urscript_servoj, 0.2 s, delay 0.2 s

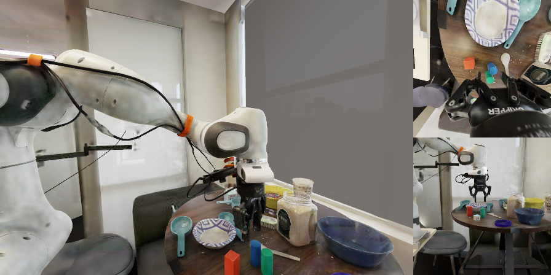R joints -13 -4 1 -120 -2 116 60, 517 -113 99, 1 -1 -100, 94 34 0, 58. Camera 216 -460 400, 43 90 -7, 90 -44 -2
servoj([-0.2290, -0.0767, 0.0193, -2.0986, -0.0273, 2.0317, 1.0404])
rq_move(86)

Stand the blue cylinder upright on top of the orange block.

servoj([-0.2269, -0.0194, 0.0213, -2.0367, -0.0191, 2.0178, 1.0579])
rq_move(88)
